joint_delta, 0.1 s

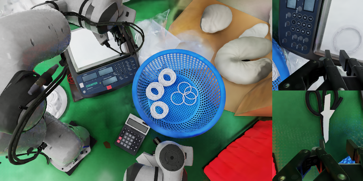R joints 12 -35 51 -171 36 144 41, 211 -69 128, 11 -2 -99, 25 97 0, 46. L joints 2 -6 9 -135 0 129 31, 480 395 227, 1 -2 -100, 37 93 -1, 23. Camera 124 23 1033, 25 19 -95, 60 -80 0

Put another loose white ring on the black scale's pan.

R501494500498500494501499 L498501499503513492487501
